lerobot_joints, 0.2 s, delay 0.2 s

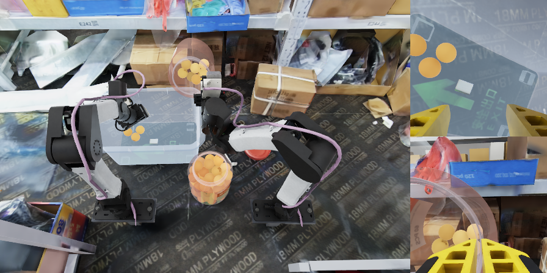R joints 51 94 44 58 49 -6, 362 -18 424, 100 3 9, 3 -100 -1, 4. L joints 4 94 48 -17 9 -28, 358 269 199, 45 -12 -89, 42 -85 33, 48. Camera -197 -12 1011, 50 1 -86, 1 -100 0
{"right_j1.pos": 51.3, "right_j2.pos": 94.2, "right_j3.pos": 44.1, "right_j4.pos": 57.9, "right_j5.pos": 49.1, "right_j6.pos": -5.5, "right_grip.pos": 4, "left_j1.pos": 4.0, "left_j2.pos": 94.4, "left_j3.pos": 47.9, "left_j4.pos": -17.3, "left_j5.pos": 8.8, "left_j6.pos": -27.8, "left_grip.pos": 50}

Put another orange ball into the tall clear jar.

{"right_j1.pos": 51.3, "right_j2.pos": 94.2, "right_j3.pos": 44.1, "right_j4.pos": 57.9, "right_j5.pos": 49.1, "right_j6.pos": -5.5, "right_grip.pos": 0, "left_j1.pos": 7.7, "left_j2.pos": 102.9, "left_j3.pos": 46.4, "left_j4.pos": -10.0, "left_j5.pos": 6.9, "left_j6.pos": -20.5, "left_grip.pos": 50}
